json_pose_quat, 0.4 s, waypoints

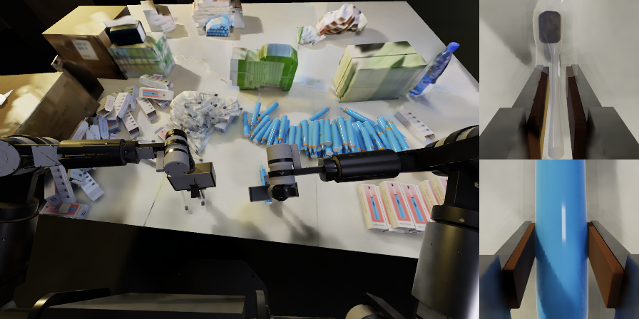R 470 -243 27, 38 4 -93, 11 -99 0, 28. L 455 6 24, -17 -2 -99, -11 99 -1, 9. Base. Head 0 46. Camera 208 -177 686, 52 5 -85, 2 -100 -5
{"right": {"position": [0.470, -0.243, 0.027], "rotation": [0.009, -0.980, -0.054, -0.192], "gripper": 0.028}, "left": {"position": [0.455, 0.006, 0.024], "rotation": [0.085, 0.053, -0.995, 0.008], "gripper": 0.009}, "base": [0.000, 0.000, 0.000], "head": [0.000, 0.798]}

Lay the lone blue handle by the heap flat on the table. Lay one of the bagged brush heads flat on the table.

{"right": {"position": [0.469, -0.243, 0.022], "rotation": [0.010, -0.980, -0.053, -0.192], "gripper": 0.042}, "left": {"position": [0.454, 0.006, 0.020], "rotation": [0.088, 0.054, -0.995, 0.006], "gripper": 0.025}}
